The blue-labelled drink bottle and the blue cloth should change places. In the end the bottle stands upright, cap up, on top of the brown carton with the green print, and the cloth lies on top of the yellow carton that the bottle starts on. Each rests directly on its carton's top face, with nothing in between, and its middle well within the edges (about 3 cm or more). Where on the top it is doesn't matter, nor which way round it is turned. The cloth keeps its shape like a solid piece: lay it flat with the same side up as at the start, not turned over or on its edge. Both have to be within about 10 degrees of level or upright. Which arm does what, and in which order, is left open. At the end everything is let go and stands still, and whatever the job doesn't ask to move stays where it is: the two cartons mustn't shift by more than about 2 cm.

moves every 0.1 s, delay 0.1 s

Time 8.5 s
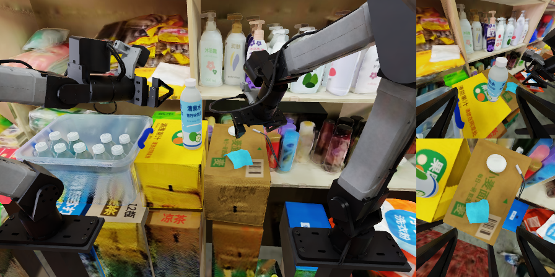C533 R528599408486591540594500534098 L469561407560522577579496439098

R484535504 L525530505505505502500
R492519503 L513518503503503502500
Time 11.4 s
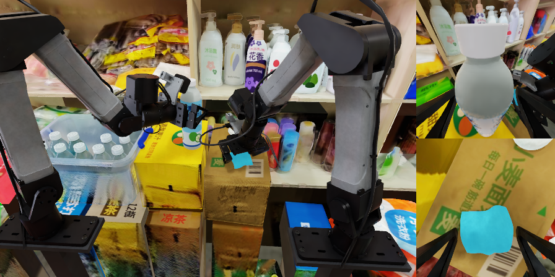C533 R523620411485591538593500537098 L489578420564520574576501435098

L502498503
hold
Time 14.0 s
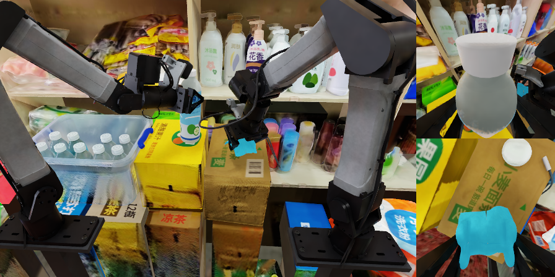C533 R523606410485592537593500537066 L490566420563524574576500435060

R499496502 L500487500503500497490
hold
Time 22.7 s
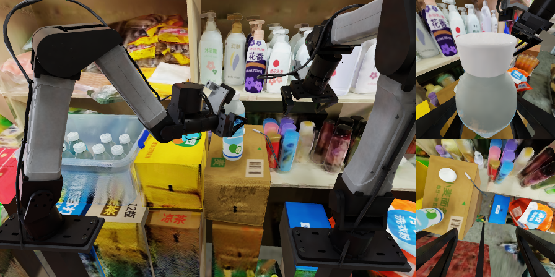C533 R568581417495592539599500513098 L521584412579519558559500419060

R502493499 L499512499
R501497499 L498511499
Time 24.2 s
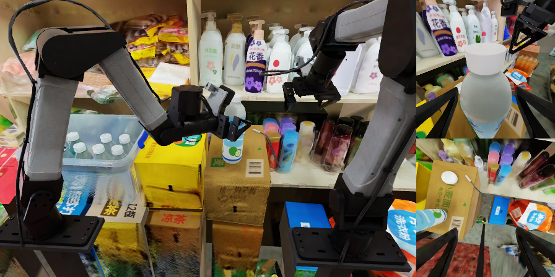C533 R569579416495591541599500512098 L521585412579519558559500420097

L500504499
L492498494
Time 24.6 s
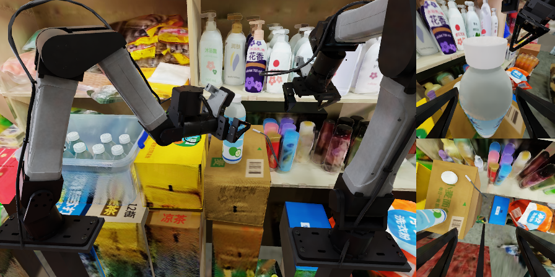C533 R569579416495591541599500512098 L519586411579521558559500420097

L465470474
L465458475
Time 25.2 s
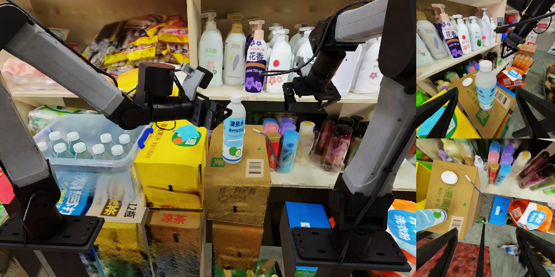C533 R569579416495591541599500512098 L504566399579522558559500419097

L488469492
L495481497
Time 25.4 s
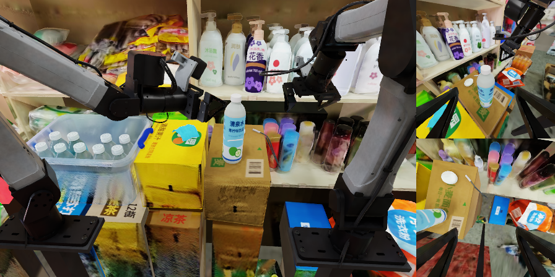C533 R569579416495591541599500512098 L502563398579522558559500419097

L499485500
L501487501502500498500
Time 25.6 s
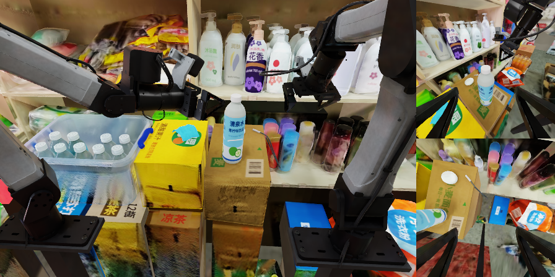C533 R569579416495591541599500512098 L501561397579522557559500419097

L501489501
L501488501
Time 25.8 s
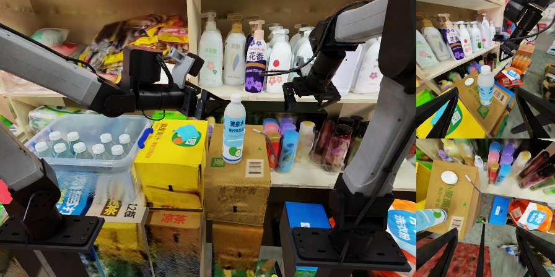C533 R569579416495591541599500512098 L501561397579522557559500419097

L501490501
L500494501
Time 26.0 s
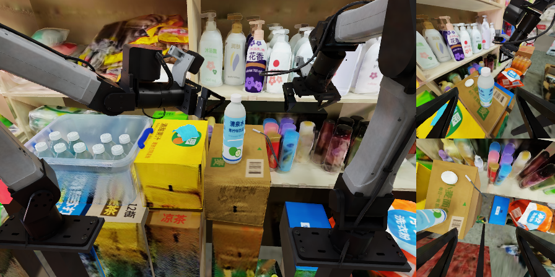C533 R569579416495591541599500512098 L501559397579520558559500419097

hold
hold
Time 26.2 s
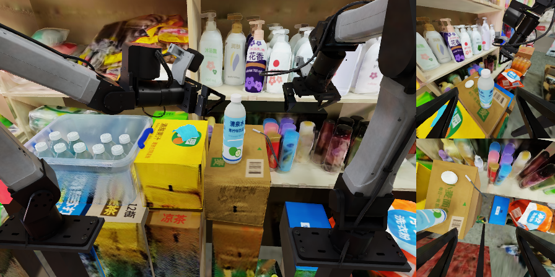C533 R569579416495591541599500512098 L501559397579520558559500419097

hold
hold
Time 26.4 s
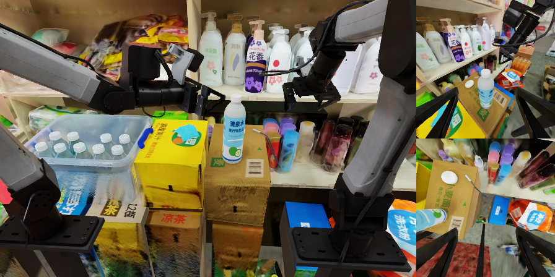C533 R569579416495591541599500512098 L501558397579520558559500419097

hold
hold
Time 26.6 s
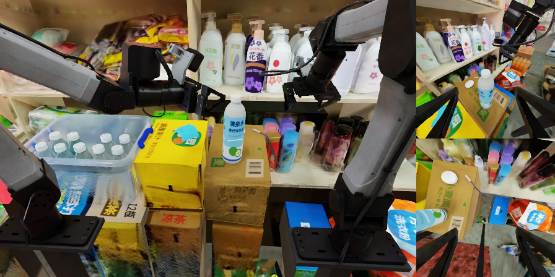C533 R569579416495591541599500512098 L501558397579520558559500419097

hold
hold
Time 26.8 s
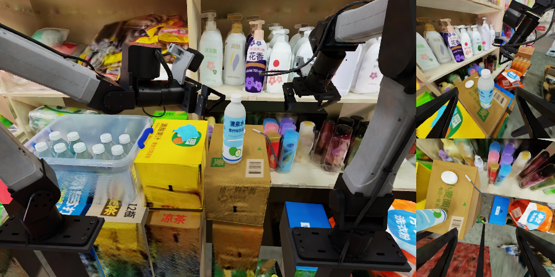C533 R569579416495591541599500512098 L501558397579520558559500419097

hold
hold
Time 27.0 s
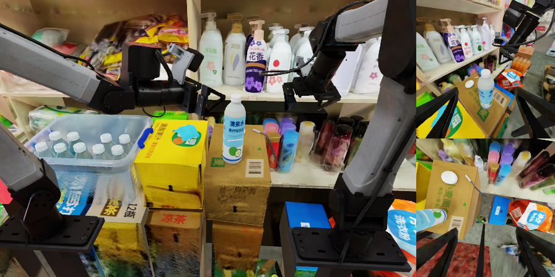C533 R569579416495591541599500512098 L501558397579520558559500419097

hold
hold
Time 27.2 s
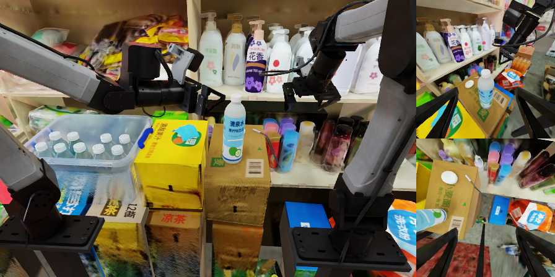C533 R569579416495591541599500512098 L501558397579520558559500419097

done
